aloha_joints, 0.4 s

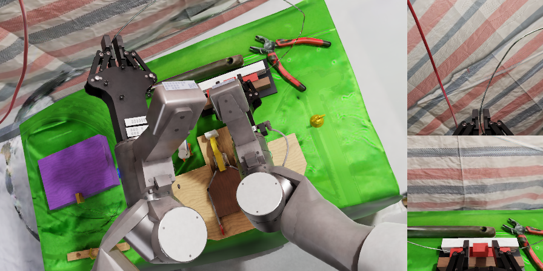R joints 22 10 -74 -49 51 -21 -43, 494 -79 81, 90 0 -44, -1 -100 -2, 35. L joints -22 16 69 -83 -5 24 58, 521 41 326, 100 -2 1, -1 -75 -66, 8. Camera 278 -105 713, 21 16 -96, -29 -93 -22
[-0.376, 0.286, 1.205, -1.441, -0.092, 0.416, 1.019, 0.11, 0.382, 0.175, -1.297, -0.849, 0.882, -0.371, -0.748, 0.50]

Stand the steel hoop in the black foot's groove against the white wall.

[-0.376, 0.286, 1.205, -1.441, -0.092, 0.416, 1.019, 0.00, 0.412, 0.257, -1.266, -1.040, 0.976, -0.149, -0.785, 0.50]
